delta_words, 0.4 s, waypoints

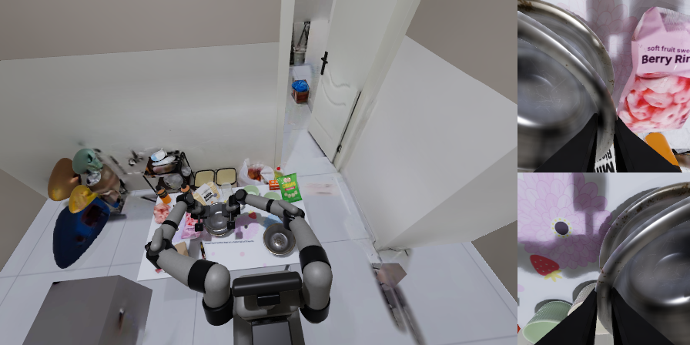R -179 1076 551, -2 99 11, -100 -1 -8, 13. L -346 1076 544, -2 99 13, -100 -1 -8, 14. Camera 1197, -2 78 63, 100 3 0

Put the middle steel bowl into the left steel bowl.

R left 3 up 1 away 3 tipaway 1 ccw 1 close 13 L left 4 down 1 near 3 ccw 1 tipright 1 close 14
